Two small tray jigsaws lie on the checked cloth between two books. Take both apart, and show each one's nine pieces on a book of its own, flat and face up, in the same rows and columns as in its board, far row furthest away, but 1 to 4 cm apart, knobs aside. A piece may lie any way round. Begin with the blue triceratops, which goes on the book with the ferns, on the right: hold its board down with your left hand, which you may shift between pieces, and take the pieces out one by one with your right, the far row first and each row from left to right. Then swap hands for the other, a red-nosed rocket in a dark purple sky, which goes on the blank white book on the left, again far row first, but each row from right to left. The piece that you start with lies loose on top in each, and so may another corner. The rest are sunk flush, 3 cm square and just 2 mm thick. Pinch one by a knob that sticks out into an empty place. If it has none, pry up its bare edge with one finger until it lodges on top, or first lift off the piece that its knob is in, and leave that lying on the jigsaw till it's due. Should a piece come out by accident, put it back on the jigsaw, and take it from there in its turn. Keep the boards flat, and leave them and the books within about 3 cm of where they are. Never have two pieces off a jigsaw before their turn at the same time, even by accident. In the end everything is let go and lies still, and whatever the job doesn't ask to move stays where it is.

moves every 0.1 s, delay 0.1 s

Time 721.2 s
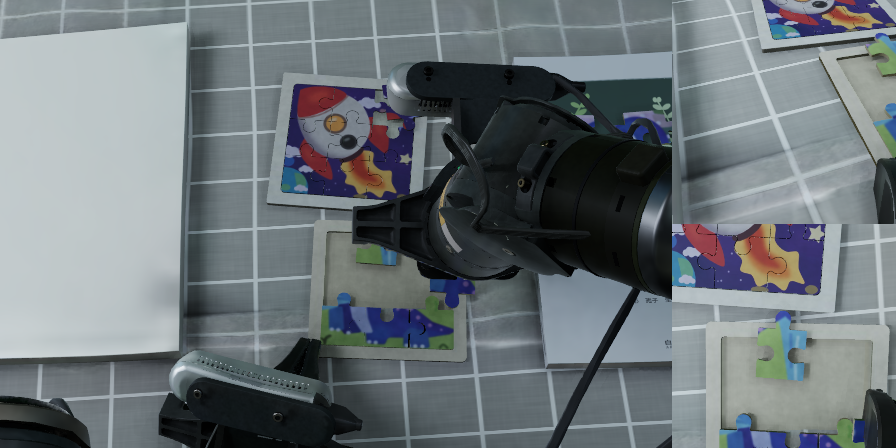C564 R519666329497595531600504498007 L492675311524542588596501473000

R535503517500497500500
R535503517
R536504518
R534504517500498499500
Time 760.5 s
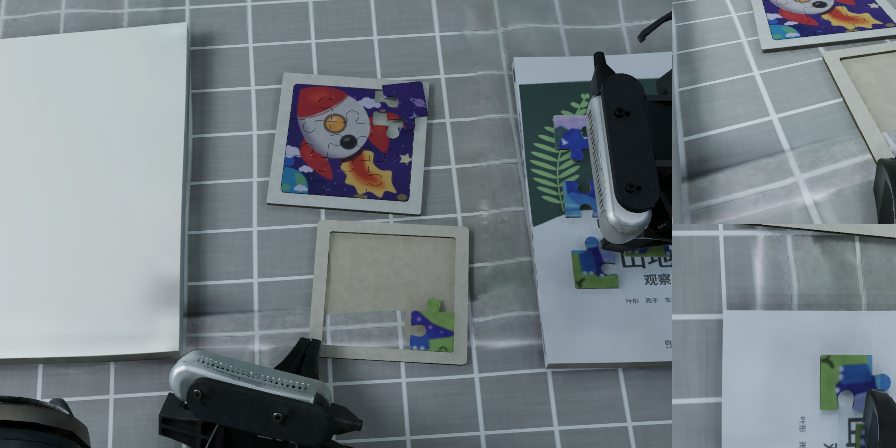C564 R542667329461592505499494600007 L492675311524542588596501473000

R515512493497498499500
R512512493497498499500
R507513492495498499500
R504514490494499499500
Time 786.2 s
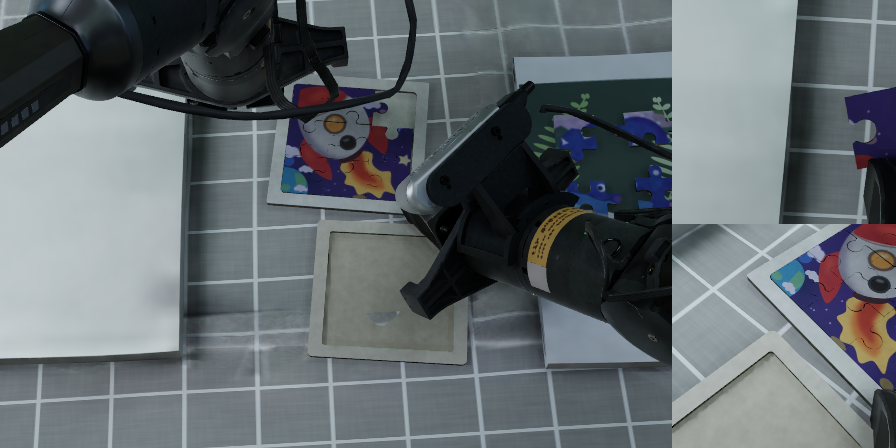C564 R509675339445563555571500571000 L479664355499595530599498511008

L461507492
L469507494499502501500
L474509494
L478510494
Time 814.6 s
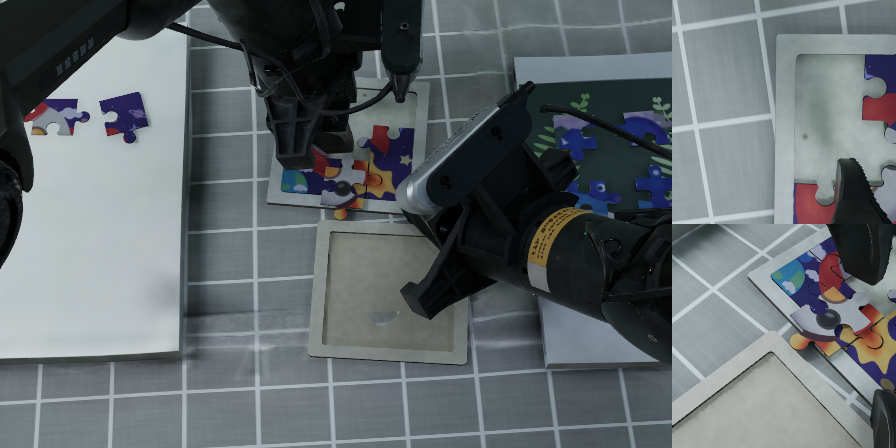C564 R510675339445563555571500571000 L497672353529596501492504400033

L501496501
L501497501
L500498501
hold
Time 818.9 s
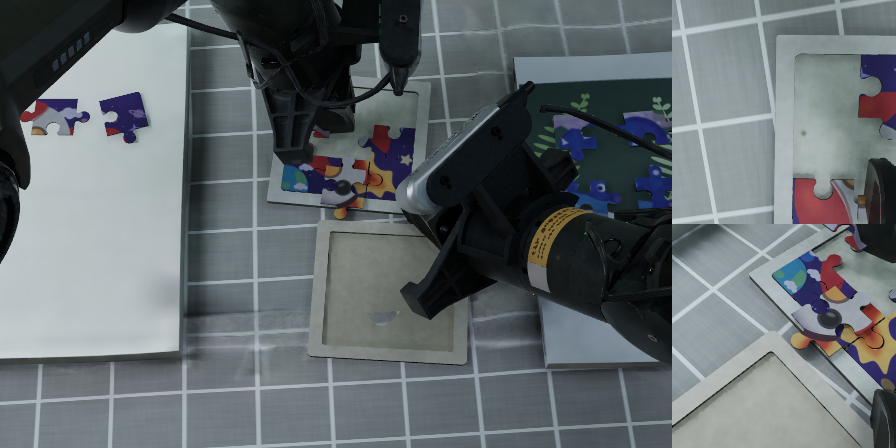C564 R510675339445563555571500571000 L497670353529596501491504400008

hold
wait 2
L500500501500492500500
L501499502500484499500
L501499504499477499500
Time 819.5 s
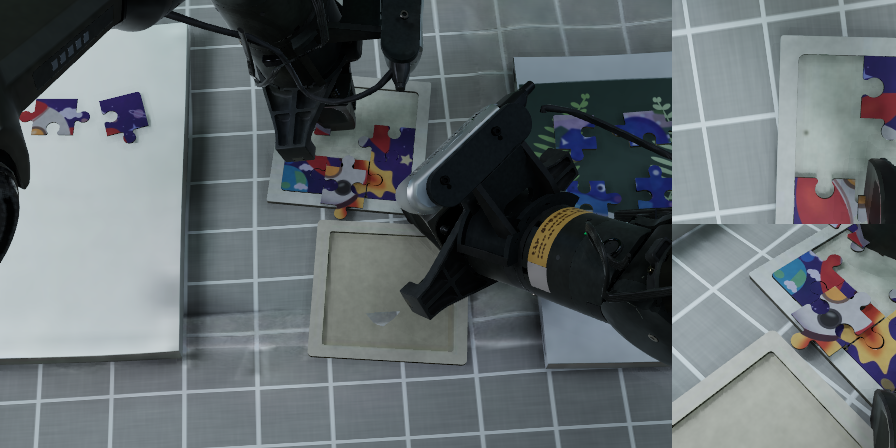C564 R510675339445563555571500571000 L497669353529596502498503400008

L501501506499475499500
L503502506499475499500
L504502506500475500500
L504502507500475500500
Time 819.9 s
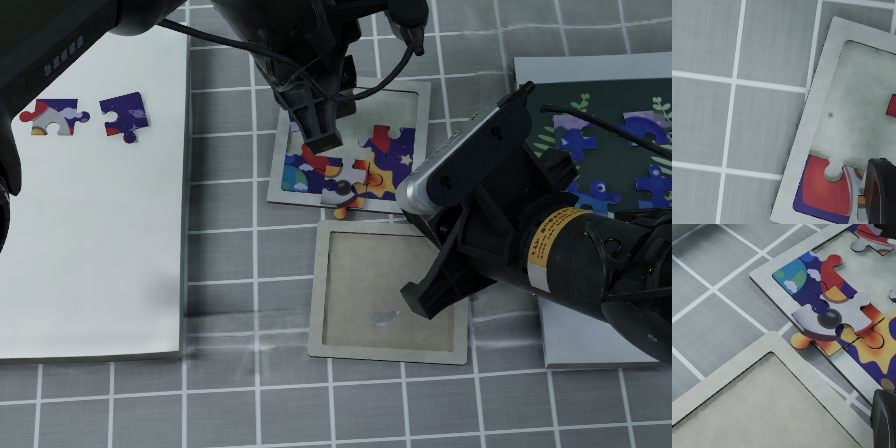C564 R510675339445563555571500571000 L497669356528595509526502403008

L504503508500474499500
L505503509500474499500
L505503510500475499500
L506503510500475499500
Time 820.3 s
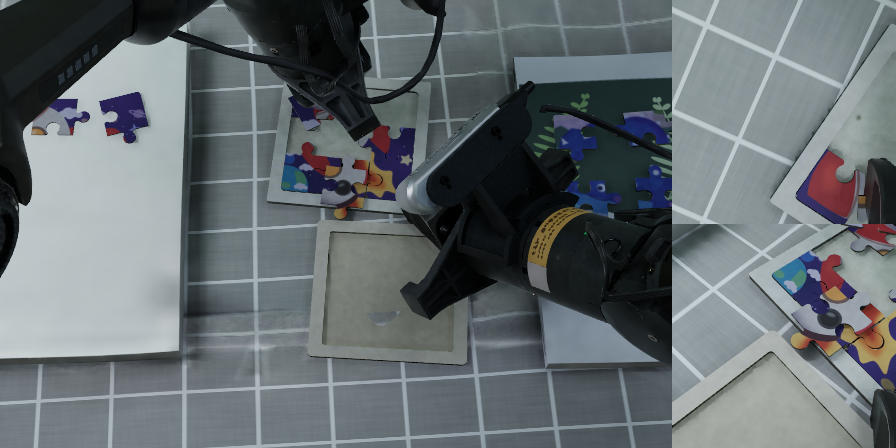C564 R510675339445563555571500571000 L498669358524596516553501415008

L507503512500475499500
L507505513500475499500
L506506512500475499500
L506507511500475499500
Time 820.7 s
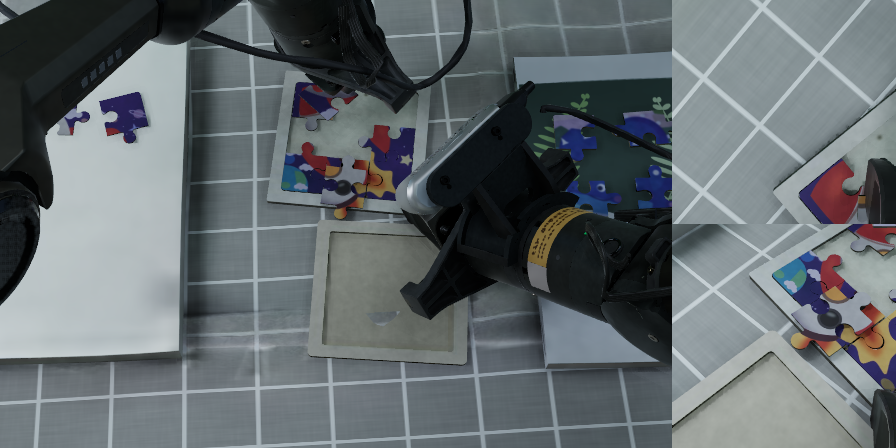C564 R510675339445563555571500571000 L499668362520596522575500433008

L505508510500475499500
L505508509499475499500
L504508508499476500500
L504508506498476500500
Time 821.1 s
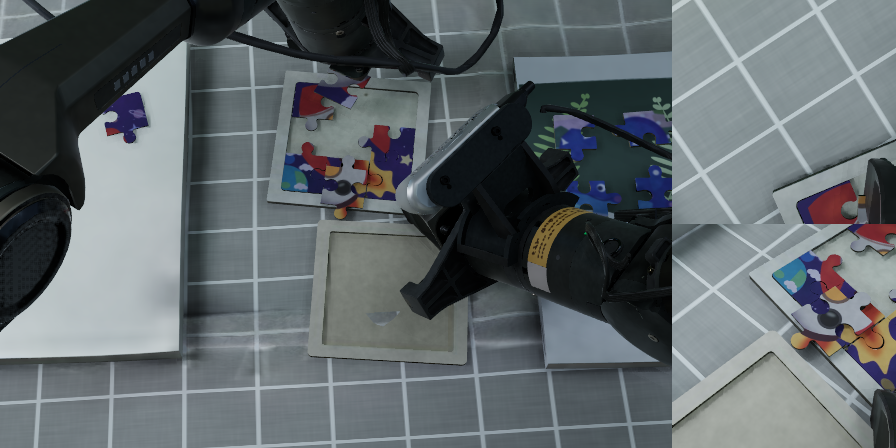C564 R510675339445563555571500571000 L501669365514595527591499458008

L503509504498476500500
L502510502498476500500
L502511501499476500500
L501512500499484501500
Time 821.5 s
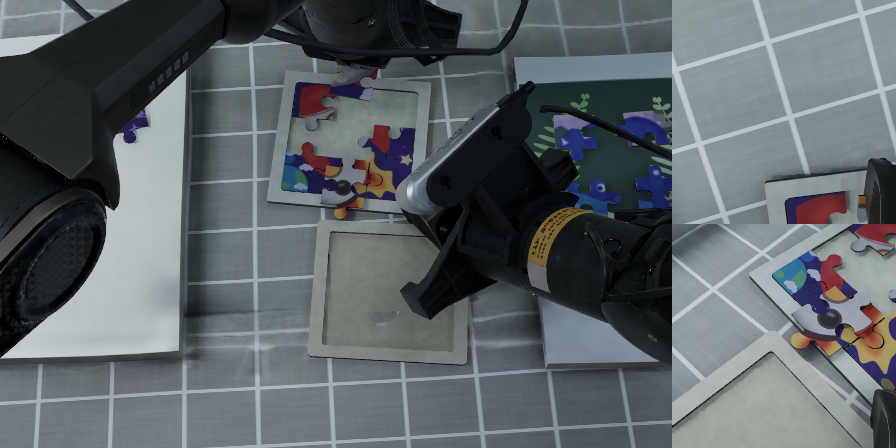C564 R510675339445563555571500571000 L501670367507596528599498484008

L501513499499492502500
L501514498498498502500
L501515498498500502500
L501512498
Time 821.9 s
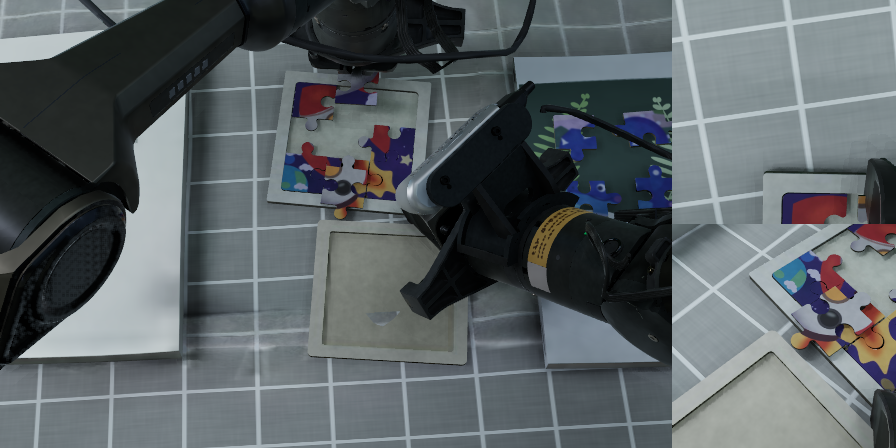C564 R510675339445563555571500571000 L501673367503596527600499492008

L501509498
L502507498
L502507499
L502506499
L502506498
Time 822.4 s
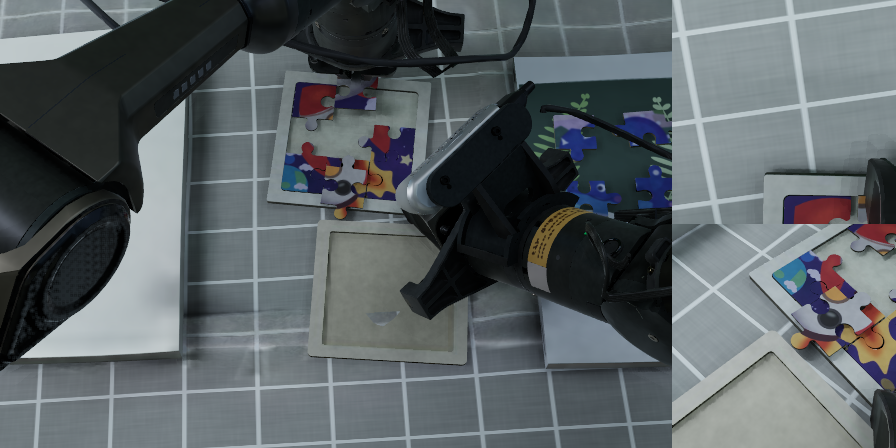C564 R510675339445563555571500571000 L501674367503596526600499492008

L502505499
L502503499
L501502500
hold
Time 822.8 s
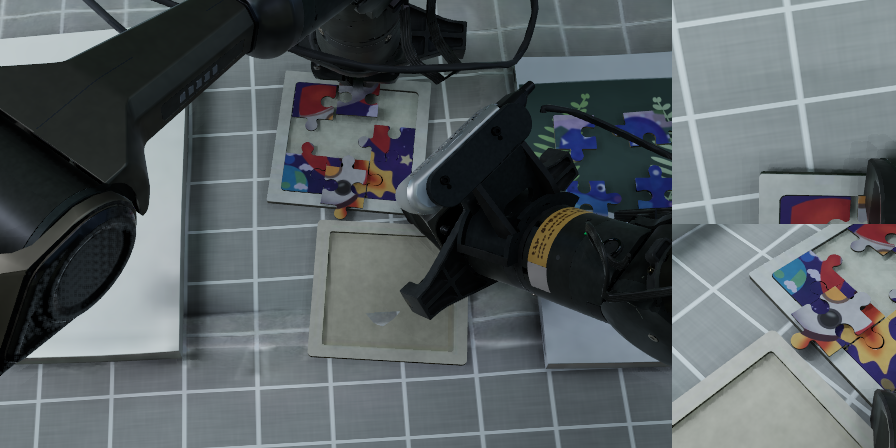C564 R510675339445563555571500571000 L501675366502597526600500491008

hold
hold
L501491502502500499528
L502482503504500498528
L494482495506500497517
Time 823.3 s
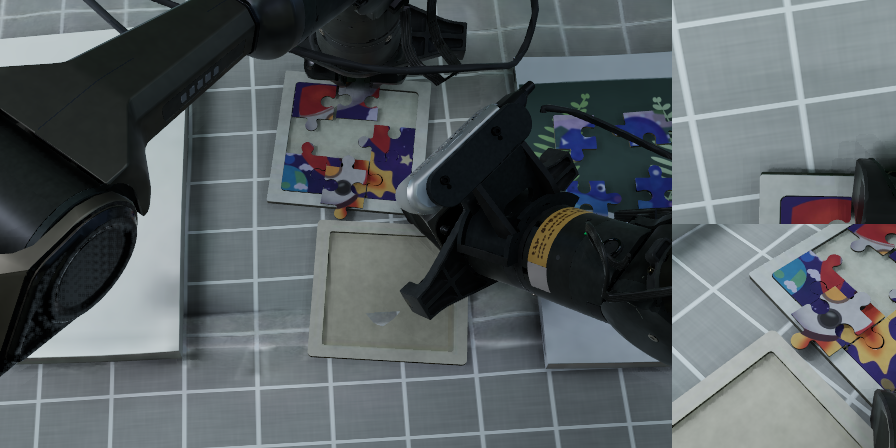C564 R510675339445563555571500571000 L501675366502596526600500491031

L488483487507500497500
L486488484507500498500
L488493485506500498500
L490496488506501498500
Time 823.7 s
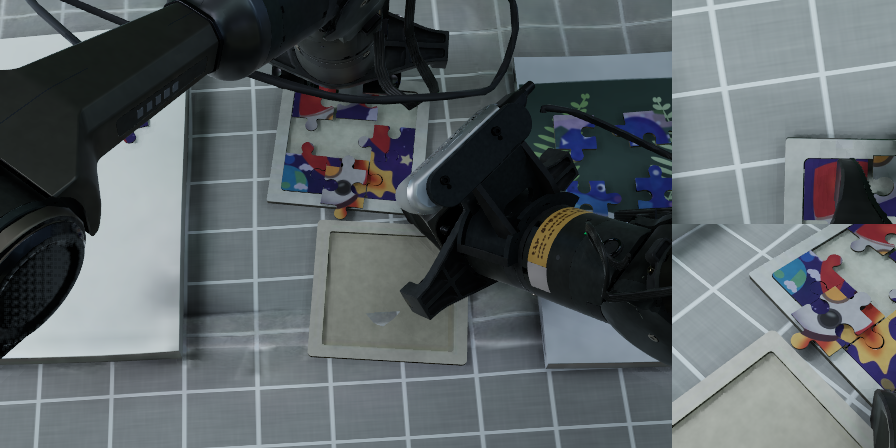C564 R510675339445563555571500571000 L497671362504594533600499491033

L492497490505501499500
L493497492504500499500
L494497493503500499500
L494497493503500499500
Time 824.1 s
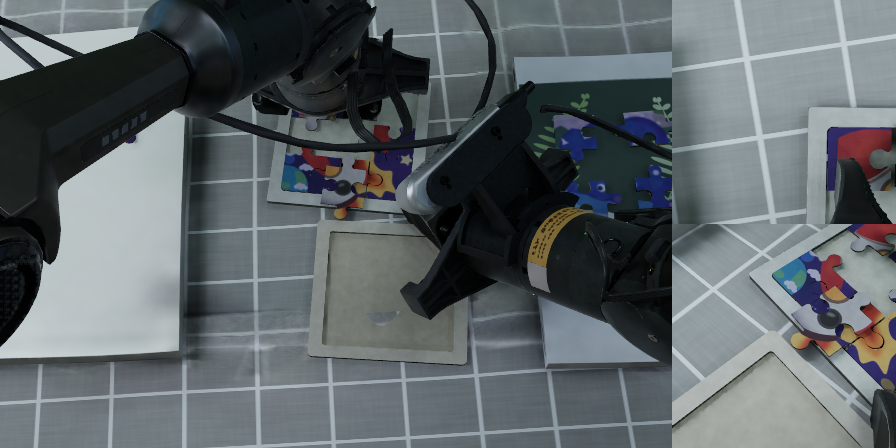C564 R510675339445563555571500571000 L494671359505593536600499491033

L494497493503500499500
L494497493503500499500
L496496496
L498496498
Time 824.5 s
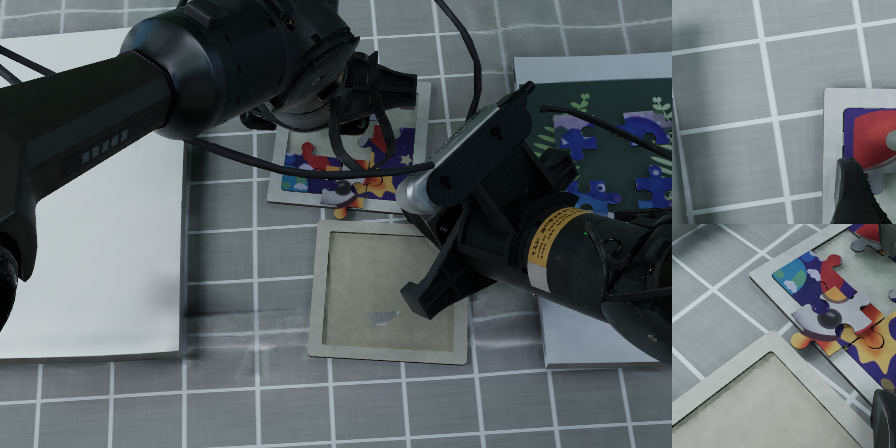C564 R510675339445563555571500571000 L492672357505592539600499491033

L500496499
L500496499
L500496498
L499496498
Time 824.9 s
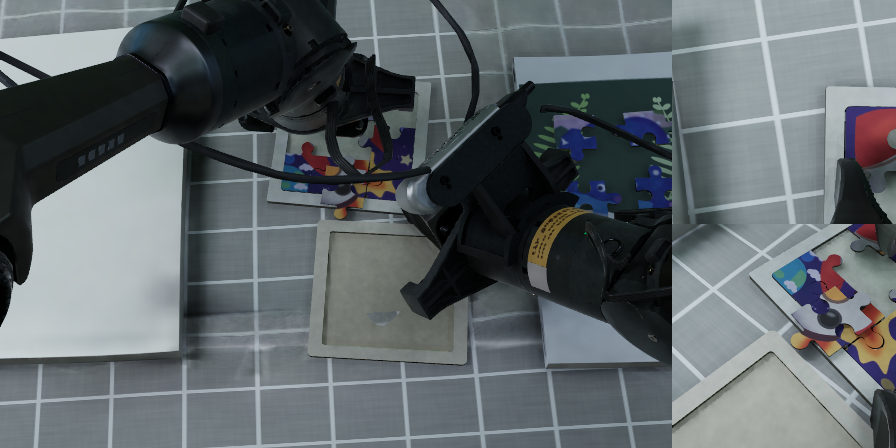C564 R510675339445563555571500571000 L492672357505592539600498491033

L499497499
hold
hold
hold
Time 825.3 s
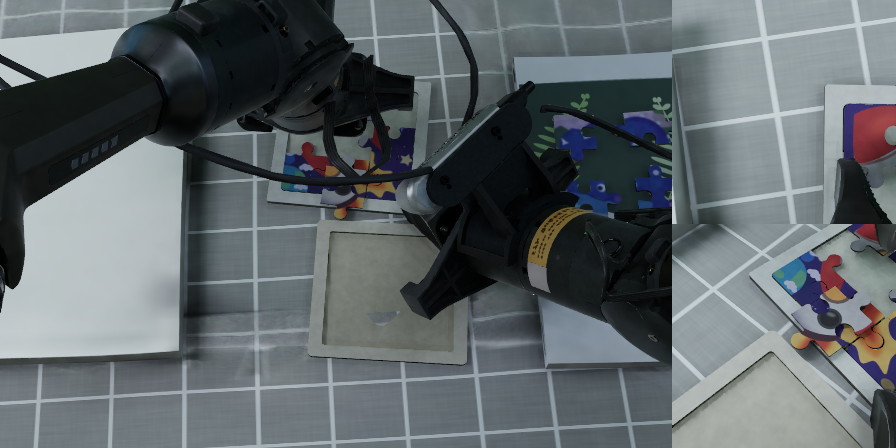C564 R510675339445563555571500571000 L492671356506592539600498491033

hold
L499504500499500500481
L499508499498500501481
L499511499498500502489
L498513499498500502500
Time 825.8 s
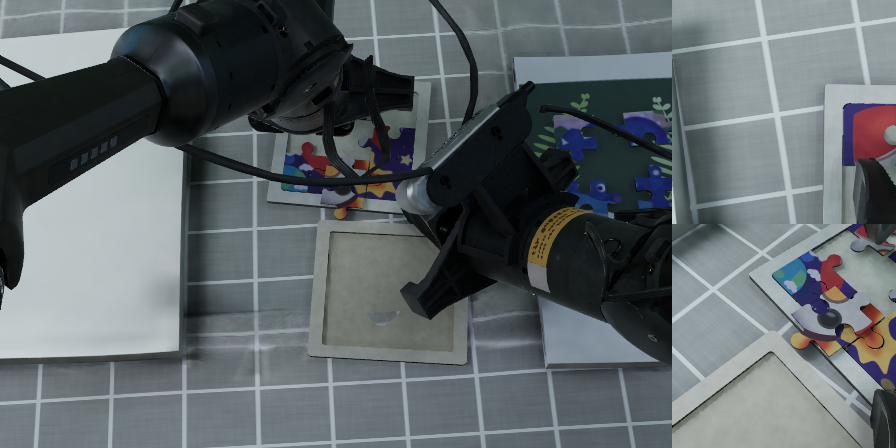C564 R510675339445563555571500571000 L492671356506592539600498491016

L498515498497500502500
L498516498497500502500
L498516498497500502500
L498513499497500502500
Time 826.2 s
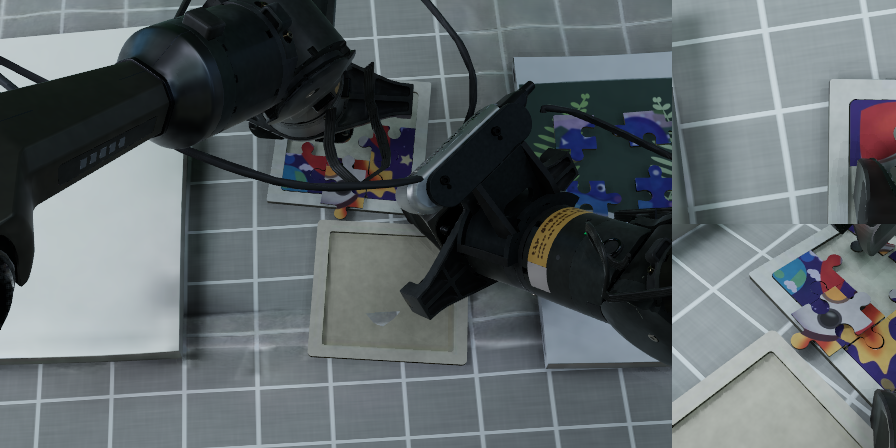C564 R510675339445563555571500571000 L492674356504592538600499491016

L498510499
L499508499
L499506499
L499506499
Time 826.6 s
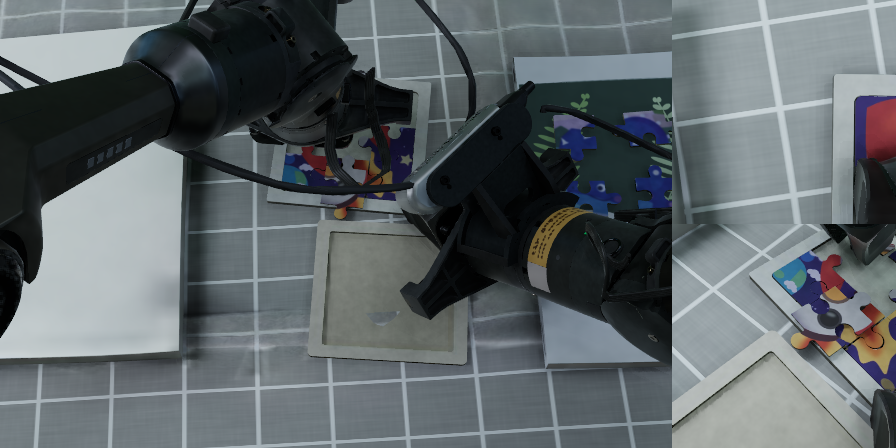C564 R510675339445563555571500571000 L492675356504593537600500491016

L499505500
L499502500
hold
hold
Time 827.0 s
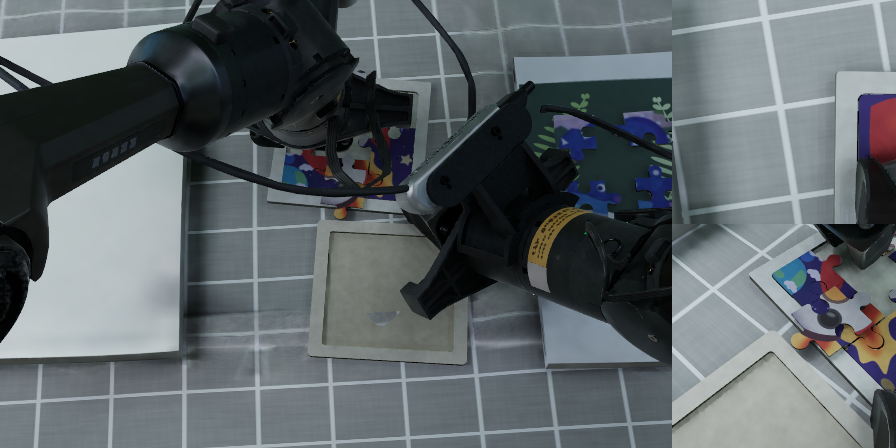C564 R510675339445563555571500571000 L492676356503593537600500490016

hold
L499501500500500500490
L499501500500500500490
hold
